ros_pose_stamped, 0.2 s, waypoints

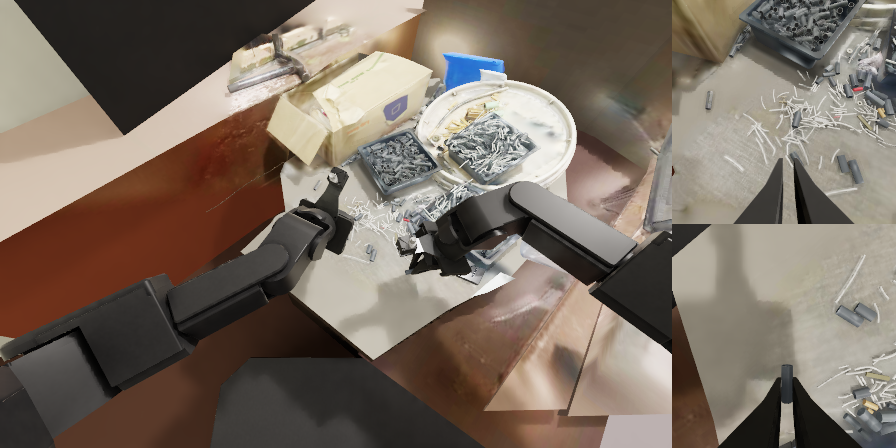R 436 -130 53, -11 41 -91, 97 22 -1, 8. L 528 22 92, 63 -35 -69, -49 -87 0, 8. Base. Camera 217 25 602, 50 0 -86, 1 -100 0
right_pose: {position: {x: 0.4361, y: -0.1298, z: 0.0525}, orientation: {x: -0.609, y: -0.763, z: -0.129, w: 0.172}}
right_gripper: {position: 0.0084}
left_pose: {position: {x: 0.5282, y: 0.0222, z: 0.0919}, orientation: {x: 0.890, y: -0.230, z: 0.381, w: 0.100}}
left_gripper: {position: 0.0078}
base: {forward: 0.0000, left: 0.0000, turn_left: 0.000}

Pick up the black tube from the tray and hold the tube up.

right_pose: {position: {x: 0.4263, y: -0.1321, z: 0.0389}, orientation: {x: -0.608, y: -0.765, z: -0.123, w: 0.170}}
right_gripper: {position: 0.0034}
left_pose: {position: {x: 0.5283, y: 0.0222, z: 0.0920}, orientation: {x: 0.890, y: -0.230, z: 0.381, w: 0.100}}
left_gripper: {position: 0.0090}
